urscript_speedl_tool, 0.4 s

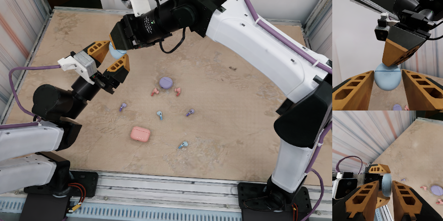R -102 406 409, -77 62 17, 54 50 67, 24. L -114 430 401, 63 -38 68, 75 8 -65, 49. Camera 716, 2 87 48, 100 -2 0

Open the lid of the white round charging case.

speedl(in_tool([-0.002, 0.002, 0.001, -0.02, -0.01, 0.00]), a=5) # right
rq_move(210) # right
speedl(in_tool([0.000, -0.001, 0.000, 0.00, 0.00, 0.00]), a=5) # left
rq_move(131) # left
